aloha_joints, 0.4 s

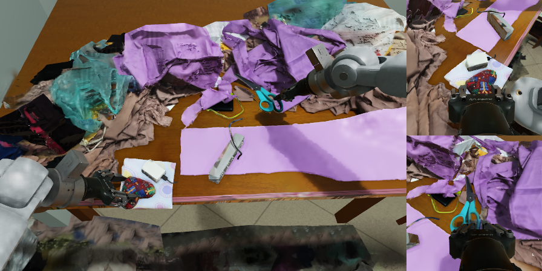R joints -125 -60 67 83 132 -28 9, 684 -179 67, 53 21 -82, 36 -93 0, 13. L joints 108 20 -51 -91 -62 15 52, 490 325 30, 25 -52 -82, -90 -43 0, 63. Camera 158 198 709, 55 -13 -82, -23 -97 0
[1.886, 0.343, -0.889, -1.592, -1.076, 0.269, 0.901, 0.62, -2.180, -1.039, 1.178, 1.451, 2.308, -0.490, 0.149, 0.12]

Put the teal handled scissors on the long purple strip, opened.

[1.886, 0.343, -0.889, -1.591, -1.076, 0.269, 0.901, 0.85, -2.179, -1.040, 1.175, 1.451, 2.310, -0.489, 0.148, 0.00]
